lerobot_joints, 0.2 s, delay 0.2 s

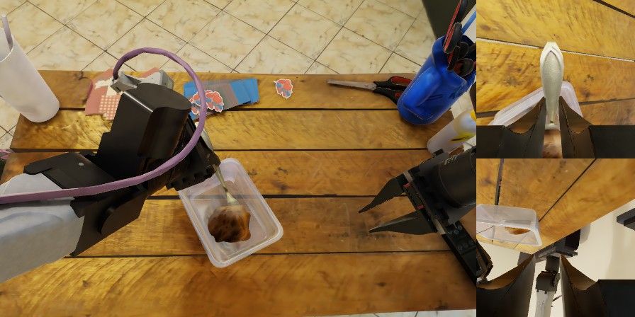R joints -11 78 54 -73 -23 53, 183 -202 124, -2 41 -91, -91 -38 -15, 25. L joints -37 85 42 -1 -5 -51, 297 24 79, 63 -36 -69, 9 -85 52, 13. Camera 67 1 563, 43 -4 -90, -4 -100 3
{"right_j1.pos": -11.4, "right_j2.pos": 77.9, "right_j3.pos": 54.4, "right_j4.pos": -72.7, "right_j5.pos": -23.3, "right_j6.pos": 52.7, "right_grip.pos": 29, "left_j1.pos": -36.7, "left_j2.pos": 84.9, "left_j3.pos": 42.2, "left_j4.pos": -1.1, "left_j5.pos": -5.0, "left_j6.pos": -51.1, "left_grip.pos": 15}

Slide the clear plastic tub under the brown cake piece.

{"right_j1.pos": -11.4, "right_j2.pos": 77.9, "right_j3.pos": 54.4, "right_j4.pos": -72.7, "right_j5.pos": -23.3, "right_j6.pos": 52.7, "right_grip.pos": 30, "left_j1.pos": -42.8, "left_j2.pos": 93.0, "left_j3.pos": 56.5, "left_j4.pos": -17.8, "left_j5.pos": -15.5, "left_j6.pos": -57.2, "left_grip.pos": 0}
